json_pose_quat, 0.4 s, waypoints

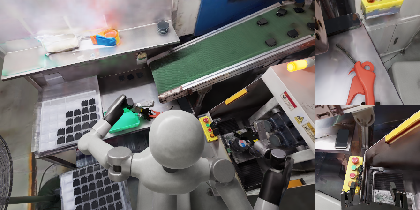R 252 -433 243, 76 29 -58, 37 -93 2, 69. L 419 125 22, 1 -64 -77, -100 -1 0, 21. Camera -117 42 1224, 47 3 -88, 5 -100 -1
{"right": {"position": [0.252, -0.433, 0.243], "rotation": [0.078, -0.872, -0.173, -0.452], "gripper": 0.069}, "left": {"position": [0.419, 0.125, 0.022], "rotation": [0.240, 0.668, -0.661, 0.243], "gripper": 0.021}}

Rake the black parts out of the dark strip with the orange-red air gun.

{"left": {"position": [0.422, 0.114, 0.053], "rotation": [0.183, 0.692, -0.671, 0.193], "gripper": 0.000}}
